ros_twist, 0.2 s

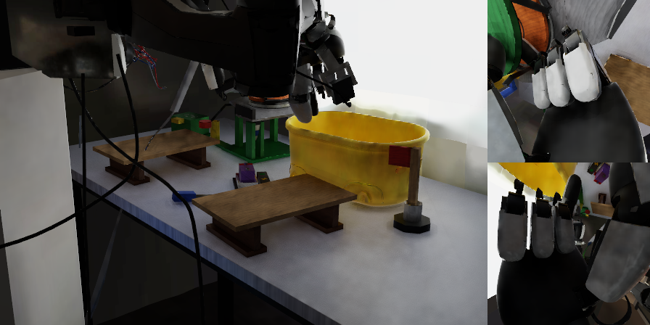R 315 -179 212, -16 31 -94, -88 -48 -1, 39, tips 33 106 75, 35 42 81, 22 77 10, 38 76 -3, 52 74 -17. L 529 216 202, 97 0 -25, -25 1 -97, 11, tips 33 -86 71, 34 -48 74, 21 -71 12, 36 -70 -1, 51 -70 -13. Camera -400 -886 438, 60 74 -30, 78 -63 0

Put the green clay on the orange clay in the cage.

right_twist: {linear: {x: 0.000, y: 0.000, z: 0.000}, angular: {x: 0.00, y: 0.00, z: 0.00}}
right_gripper: {position: 0.045}
right_thumb: {thumb_x: 0.000, thumb_y: 0.000, thumb_z: 0.000}
right_index: {index_x: 0.000, index_y: 0.000, index_z: 0.000}
right_middle: {middle_x: 0.000, middle_y: 0.000, middle_z: 0.000}
right_ring: {ring_x: 0.000, ring_y: 0.000, ring_z: 0.000}
right_little: {little_x: 0.000, little_y: 0.000, little_z: 0.000}
left_twist: {linear: {x: -0.003, y: 0.003, z: -0.026}, angular: {x: 0.00, y: 0.00, z: 0.00}}
left_gripper: {position: 0.000}
left_thumb: {thumb_x: 0.000, thumb_y: 0.000, thumb_z: 0.000}
left_index: {index_x: 0.000, index_y: 0.000, index_z: 0.000}
left_middle: {middle_x: 0.000, middle_y: 0.000, middle_z: 0.000}
left_ring: {ring_x: 0.000, ring_y: 0.000, ring_z: 0.000}
left_little: {little_x: 0.000, little_y: 0.000, little_z: 0.000}
